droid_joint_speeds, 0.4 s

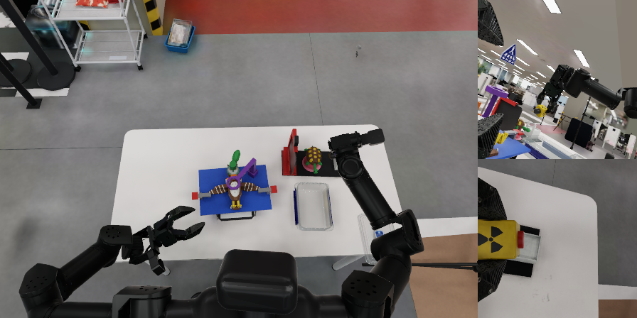R joints -47 -42 40 -86 -119 -18 -90, 587 -405 165, 31 -35 -88, -95 -16 -27, 48. L joints -22 78 -62 -102 -34 -44 45, 331 149 229, 40 -90 17, -28 -30 -91, 85. Camera 1 41 1280, 45 -2 -89, -3 -100 1

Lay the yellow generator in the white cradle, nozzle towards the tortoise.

[-0.49, 0.25, 0.09, 1.04, -0.31, 0.23, 0.01, 0.96, 0.00, 0.00, 0.00, 0.00, 0.00, 0.00, 0.00, 0.11]
